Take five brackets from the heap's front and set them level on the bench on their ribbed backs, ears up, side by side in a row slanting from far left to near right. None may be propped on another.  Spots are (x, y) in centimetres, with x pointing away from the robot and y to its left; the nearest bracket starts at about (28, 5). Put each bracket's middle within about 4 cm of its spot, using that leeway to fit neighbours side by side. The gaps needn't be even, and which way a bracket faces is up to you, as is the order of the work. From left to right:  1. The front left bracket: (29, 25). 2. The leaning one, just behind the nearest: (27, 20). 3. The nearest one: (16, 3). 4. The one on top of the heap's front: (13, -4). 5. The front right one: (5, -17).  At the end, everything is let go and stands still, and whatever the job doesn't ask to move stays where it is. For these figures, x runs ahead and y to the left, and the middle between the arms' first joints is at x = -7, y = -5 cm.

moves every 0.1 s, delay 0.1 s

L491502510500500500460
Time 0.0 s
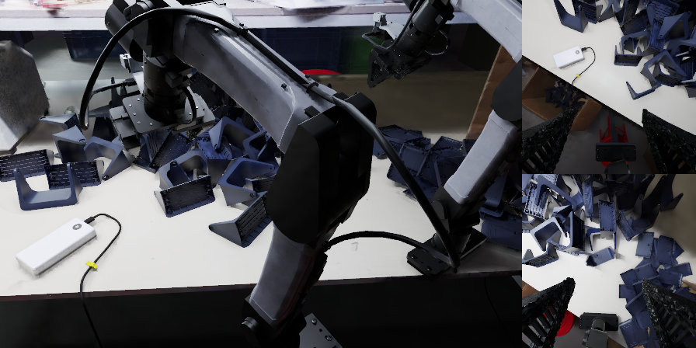C534 R571576459473589537582501558094 L458576382475588540583499556094

L482503520500499500460
L470510538498499499460
L461512552499500500473
L458517561499500501484
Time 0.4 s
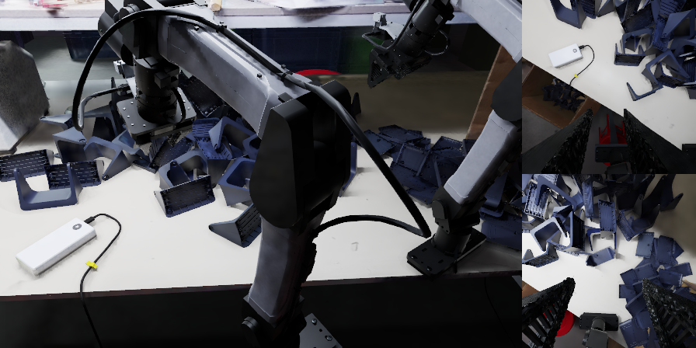C534 R571576459473589537582501558094 L452581391480591536583497555032

L458521563499500501500
L462526563499500502500
L465530562500500502500
L470537559499500502500
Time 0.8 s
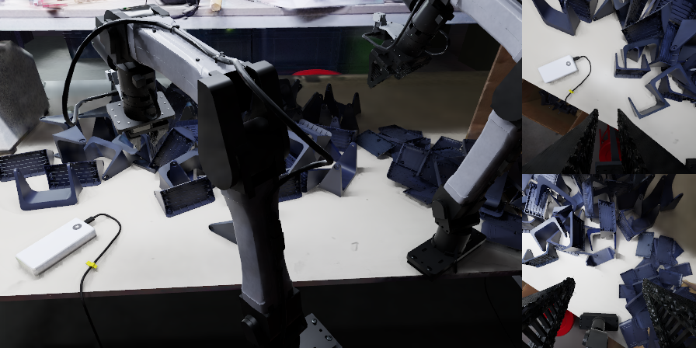C534 R571576459473589537582501558094 L441593410483593532584497554029

L471540559499500502500
L475545558499500502500
L478549556499500501500
L483552551498500501500
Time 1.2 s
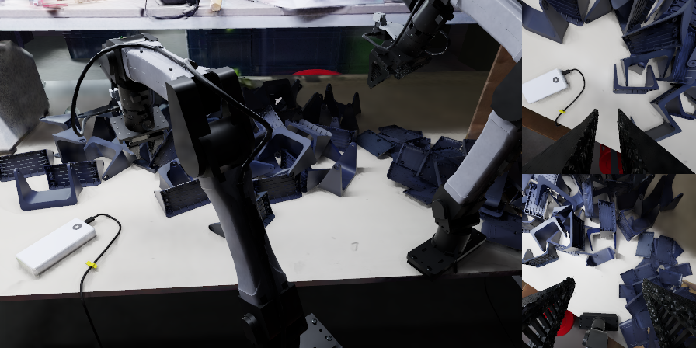C534 R571576459473589537582501558094 L434610426486595528585497553029

L486553549498500501500
L491547539498500501500
L495541532498500501500
L496522520
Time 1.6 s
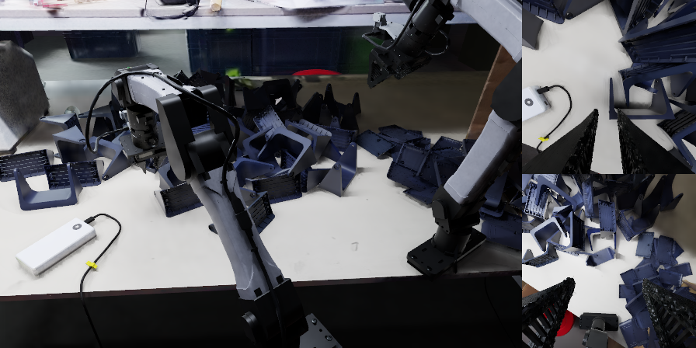C534 R571576459473589537582501558094 L431628438488597523585498552029

L495507514
L496498508502499503500
L496497506502499502500
L497499505
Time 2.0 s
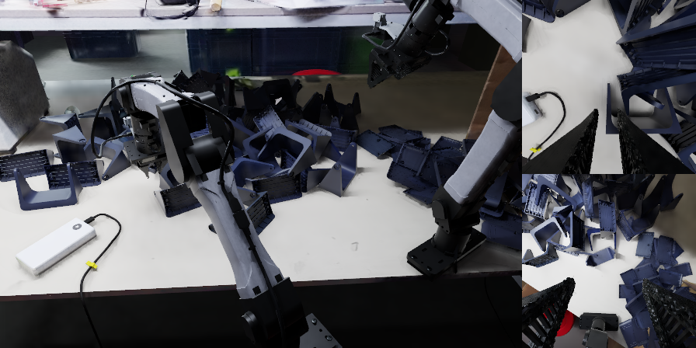C534 R571576459473589537582501558094 L431630441487596524585498552029

L498500504
L498499504
L499501503
L500503502
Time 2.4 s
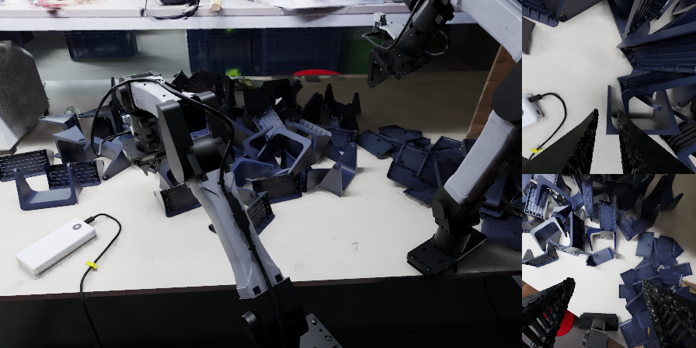C534 R571576459473589537582501558094 L430629441486596525585499553029

L501504501
L501504501
hold
hold
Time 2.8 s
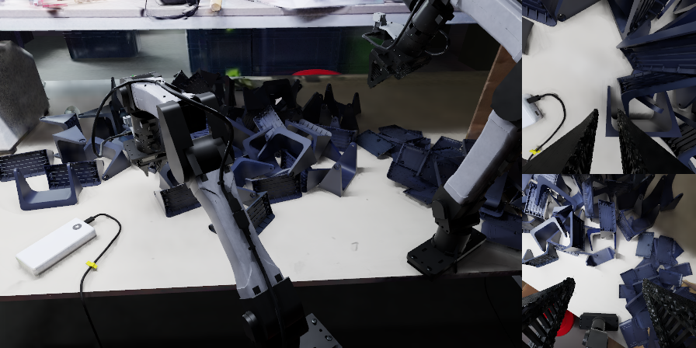C534 R571576459473589537582501558094 L430631442487596524585499553029

hold
L499498500
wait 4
L500506499498500500500
L500512497497500499500
L500520496496500498500
L502527495494500496500
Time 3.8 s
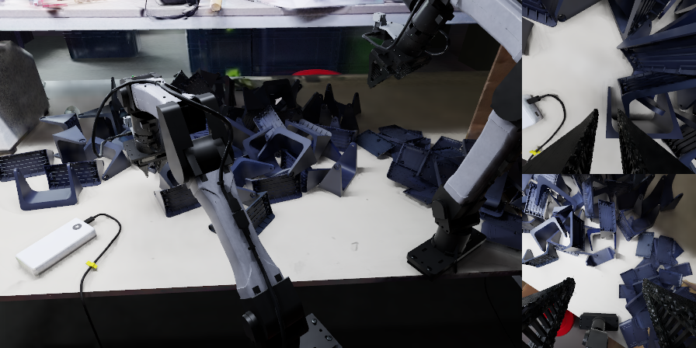C534 R571576459473589537582501558094 L430631442486596523585499553029

L502530495494500496500
L503530494494500496500
L503526494494500496500
L503524494495500497500
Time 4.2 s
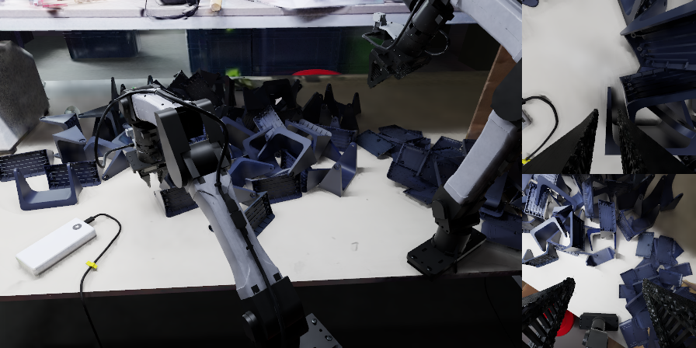C534 R571576459473589537582501558094 L430640441490598519585499553029

L503524493495500497500
L504522493495500497500
L504517493496500497500
L504516493496501497500
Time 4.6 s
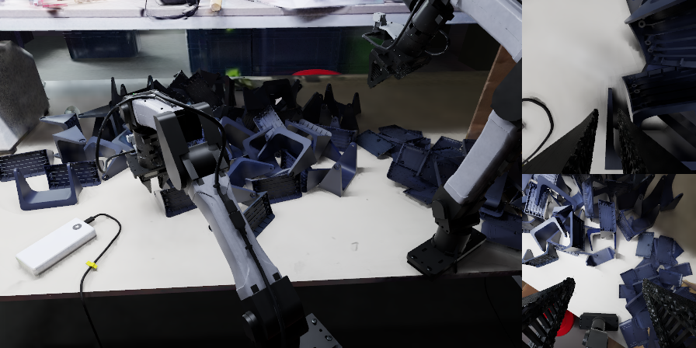C534 R571576459473589537582501558094 L430643441490598517585499553029

L504514494496501497500
L505513494497501497500
L505512494497500497500
L505509495498500497500
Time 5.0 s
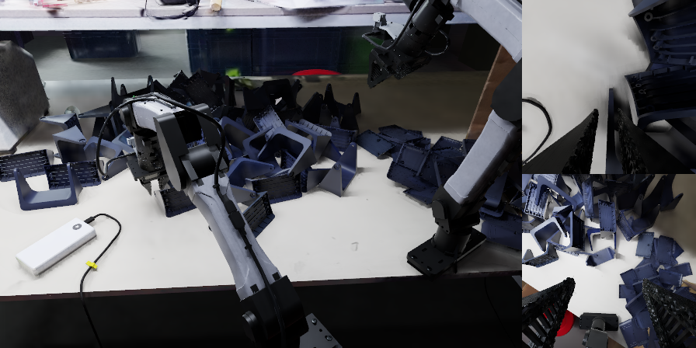C534 R571576459473589537582501558094 L430645441491598515585500553029

L504509495498500497472
L504509495497500497472
L503507495498500498490
L503507496498500498493
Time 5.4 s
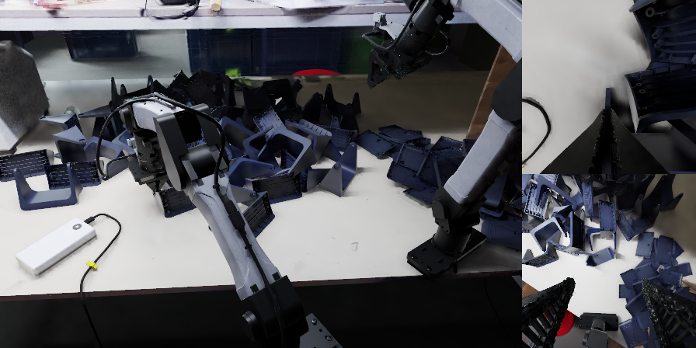C534 R571576459473589537582501558094 L430645440491598515585500553008

L502506496498500498493
L503506496498500498493
L502504494
L502502493499501499493
L503499489
L504497485
L505491477498502498493
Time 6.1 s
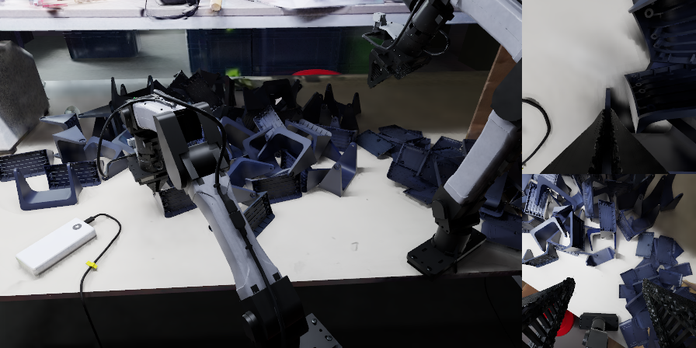C534 R571576459473589537582501558094 L431645440490598517585500553008

L505486469497502498493
L505479459497502497493
L504472454497501498493
L501463454
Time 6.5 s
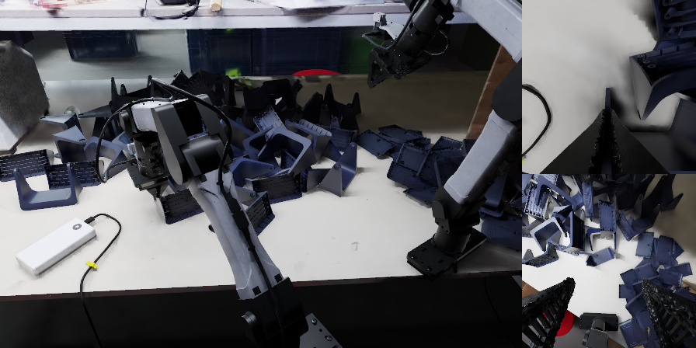C534 R571576459473589537582501558094 L433645430494599513585498553008

L499455458501500502493
L497454474503501503493
L496455489505501505493
L496459499506502505493
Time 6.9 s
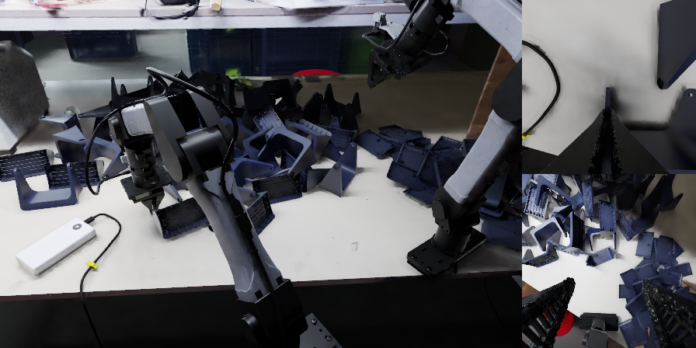C534 R571576459473589537582501558094 L433643420497600509584498554008

L497463500506502505493
L498463500505502505493
L497463501506502505493
L497464501506501505493
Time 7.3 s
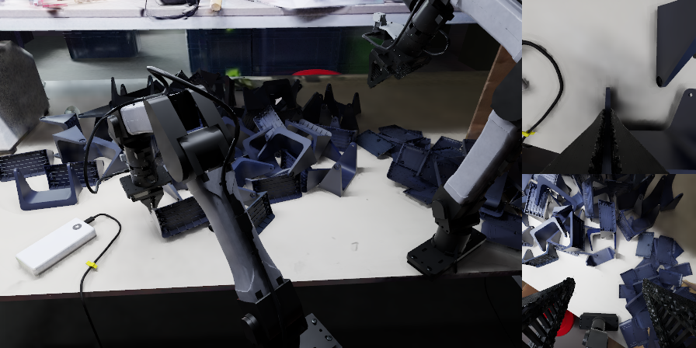C534 R571576459473589537582501558094 L434641420496599510585498553008

L497471501504501504493
L498483500
L498494500
L497499501
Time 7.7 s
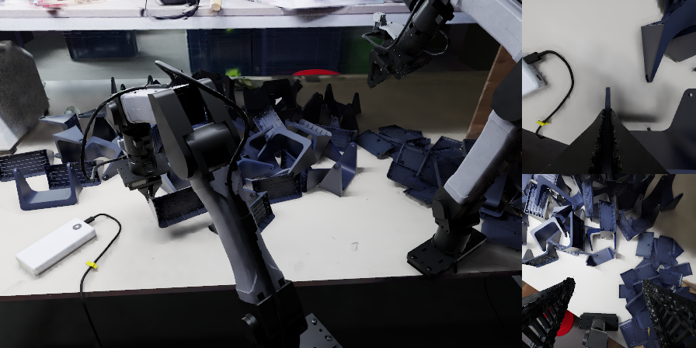C534 R571576459473589537582501558094 L434634419493599513585499552008

L497499502
L496499503
L497499503
L498500502
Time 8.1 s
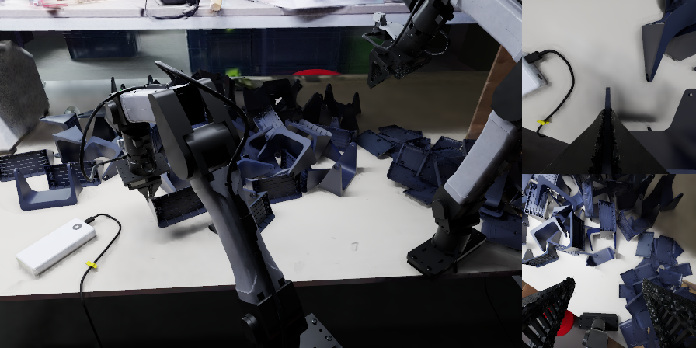C534 R571576459473589537582501558094 L433633420492599513585499552008

L499502501
L500504500
L500504500
L500504500
L500503500
L484488502501495510493
L468472504503490521493
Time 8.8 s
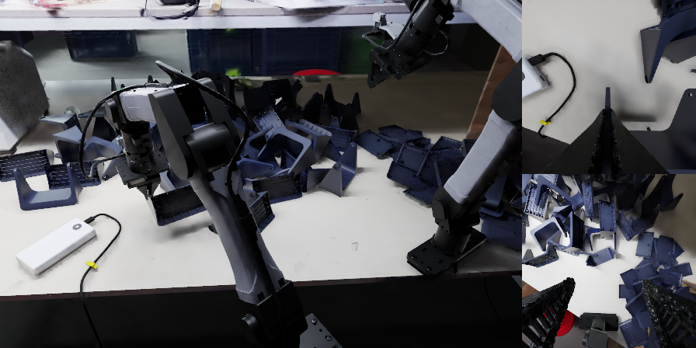C534 R571576459473589537582501558094 L433633420492599514585500552008

L457453506507484533493
L451434509513480541493
L455425505519477546493
L462426501522475547493
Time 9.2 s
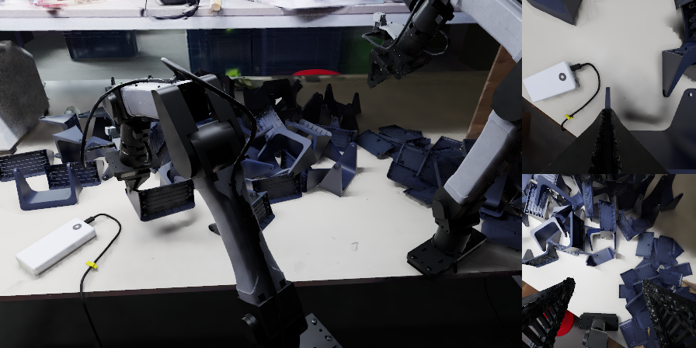C534 R571576459473589537582501558094 L421622418461591513574522564008

L472439492524473545493
L476447487527472544493
L483456478529471543493
L488457472533470543493
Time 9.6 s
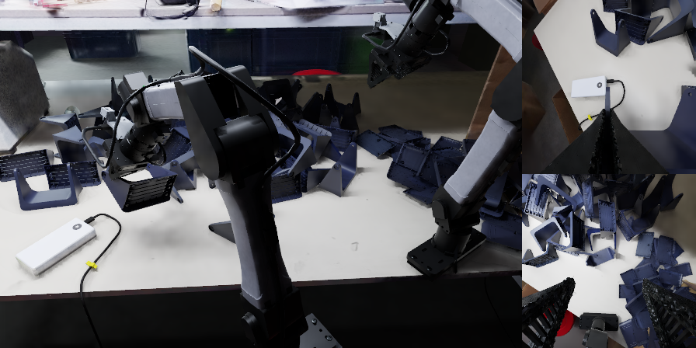C534 R571576459473589537582501558094 L418613412432573513551534579008

L497463466536470541493
L503467461539471540493
L509475457539472537493
L513482454539474535493
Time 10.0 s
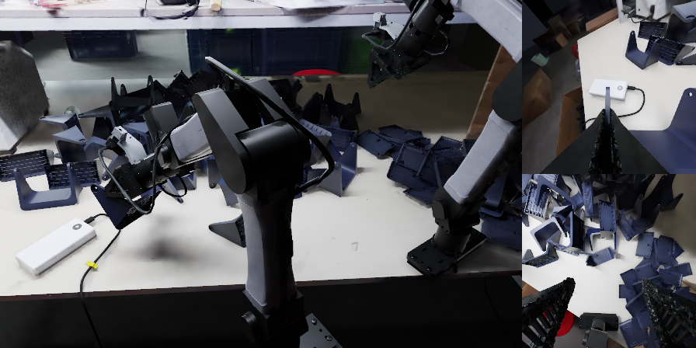C534 R571576459473589537582501558094 L421616396410544503517529594008

L516491456537477531493
L519500457534480527493
L516507467528485521493
L512517476521488516493
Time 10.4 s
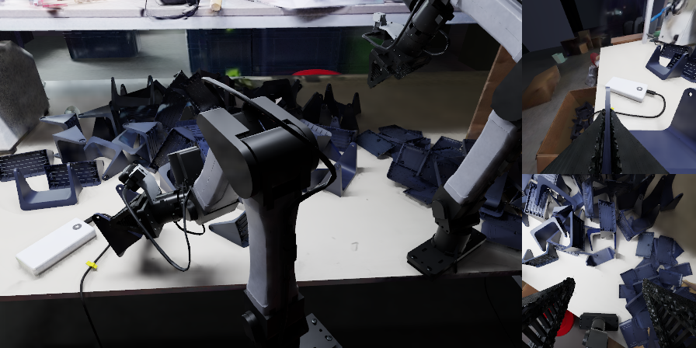C534 R571576459473589537582501558094 L427623381403525493496512599008

L508519486515492511493
L506515492513495509493
L505509496509497507493
L506511495505498504493
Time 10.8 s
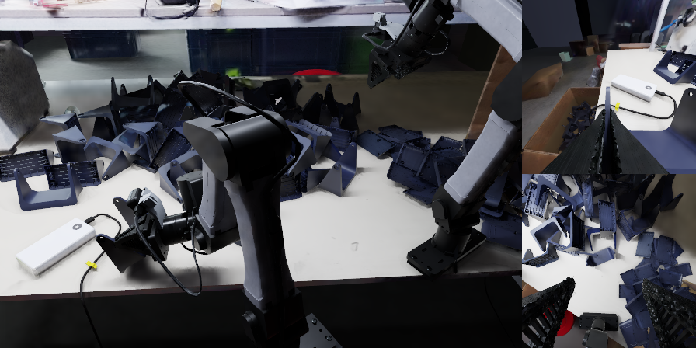C534 R571576459473589537582501558094 L428630379402519490490503599008

L507508495503498502493
L507506494
L508505494
L508505494
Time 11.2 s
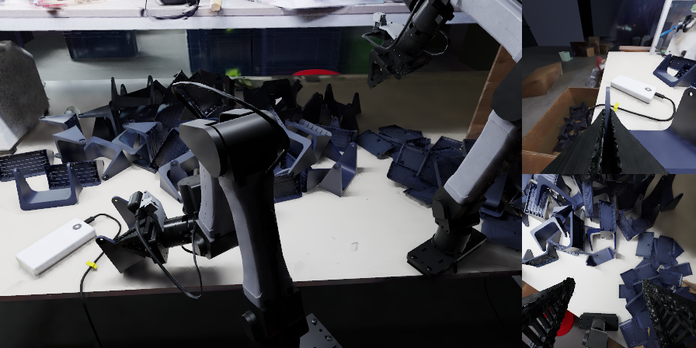C534 R571576459473589537582501558094 L428631379402518490490501599008

L508505494
L508505494
L506505495
L504504496
L502504497
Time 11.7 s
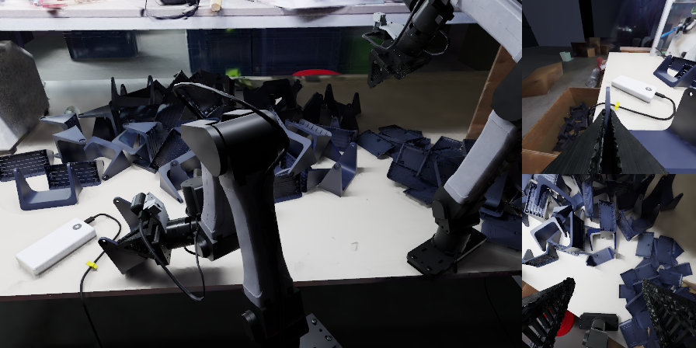C534 R571576459473589537582501558094 L429631378402517489489500599008

L501504498
L501504499
L501504499
L500504499
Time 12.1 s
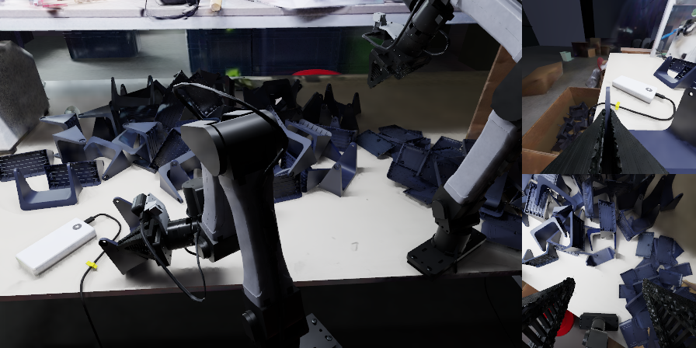C534 R571576459473589537582501558094 L430631378402517489488499599008

L500504499
L500503499
L500503499
L500503499
L500503499
L500503499
L501503500
L501503500
L501502500
L500502500
L500502500
L500502500
L501502500
L501502500
L500502500
L500502500
L500502500
L504504499500500500509
L507507498501499501500
L513512498500498500500
L517516499
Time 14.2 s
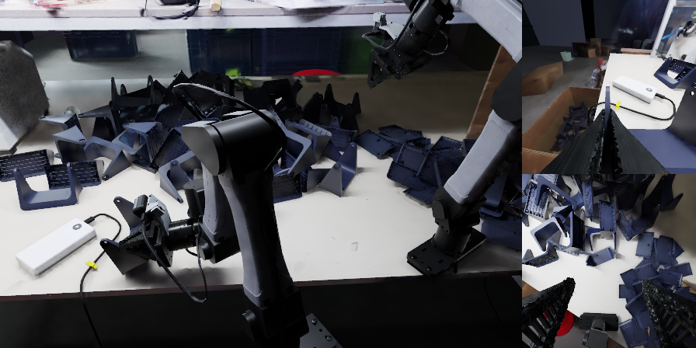C534 R571576459473589537582501558094 L431632377402516487487497599009

L519518500
L520517500
L519513500
L518504502504497503500
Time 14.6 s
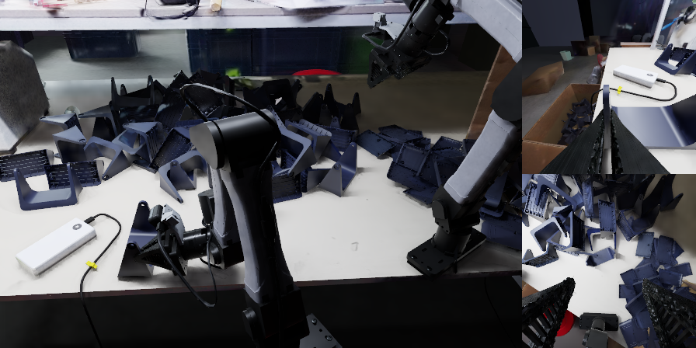C534 R571576459473589537582501558094 L437639378402519489489503599009

L517505505503499502500
L516506506502501501500
L511506505
L507506504
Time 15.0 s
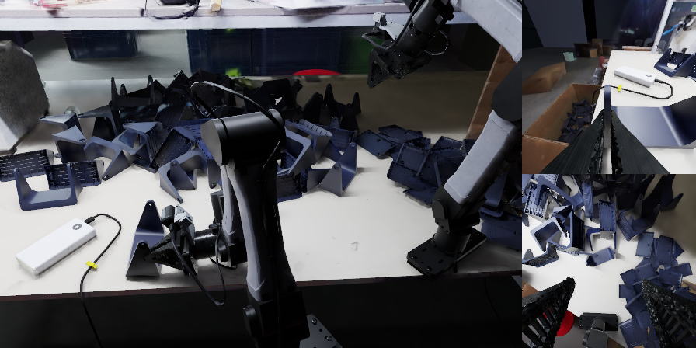C534 R571576459473589537582501558094 L442638378402515486486499599009

L504506504
L503506504500502498500
L503506505499503498500
L503506505499503498500
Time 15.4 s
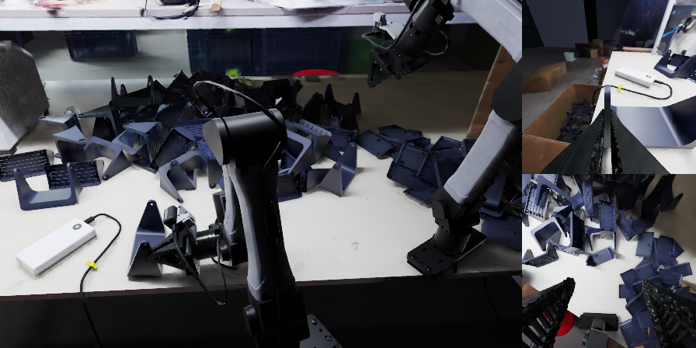C534 R571576459473589537582501558094 L443638378402515486485498599009

L503506505498503498500
L502506505498503498500
L502506505498503498500
L503506505498503498500
L503506505498503498500
L502506505498503498500
L502506505498503498500
L502506505498503498538
L502506505498503498538
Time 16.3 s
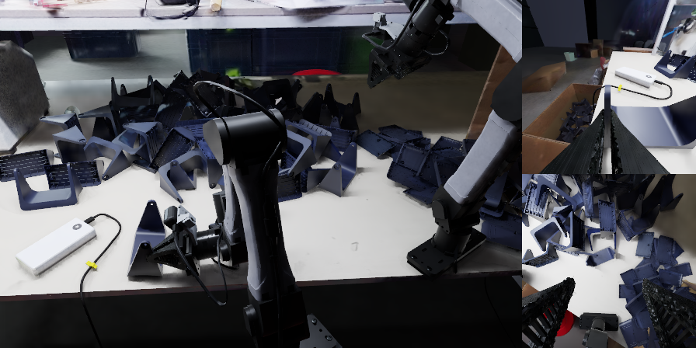C534 R571576459473589537582501558094 L443641378402517487487502599026

L501499506502502500519
L498489509508500503500
L497487508509499504500
L497487507509499504500
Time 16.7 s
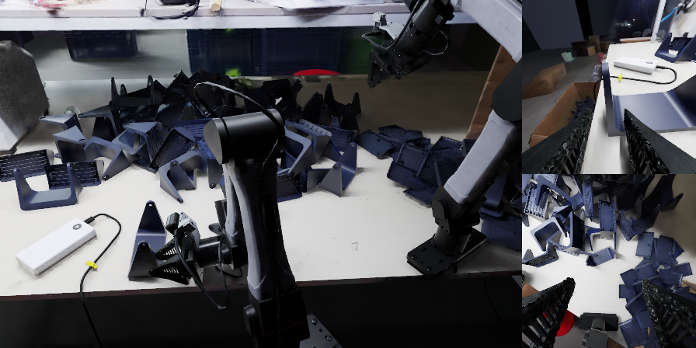C534 R571576459473589537582501558094 L444644377403520489490509599046

L504489502505497503500
L511490496502496501500
L516487494500496501500
L519485491498496501500
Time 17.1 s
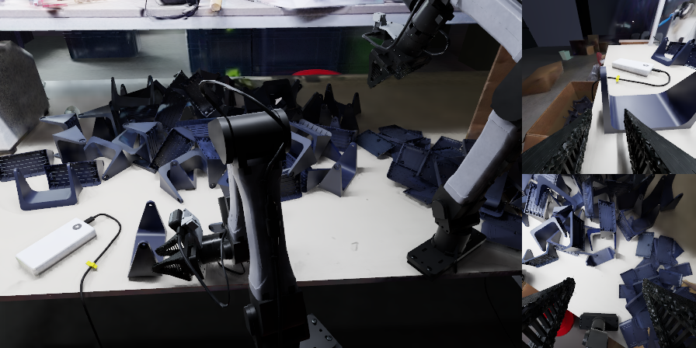C534 R571576459473589537582501558094 L446642379402520490491503600046

L518485490497496502500
L517485490497496502500
L513481494499496503500
L511478498500497503500
